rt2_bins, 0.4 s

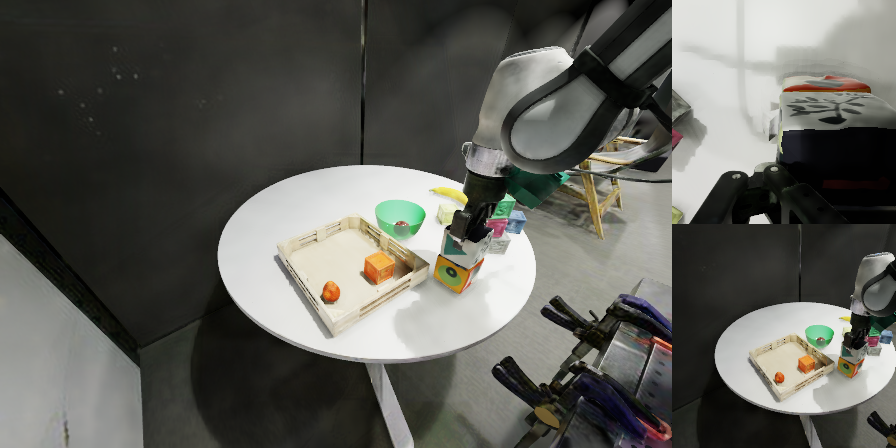R 467 6 126, 0 0 -100, -4 100 0, 69. Camera 277 484 476, 69 -45 -57, -57 -82 -4

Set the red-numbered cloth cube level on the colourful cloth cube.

0 128 128 128 128 128 128 170
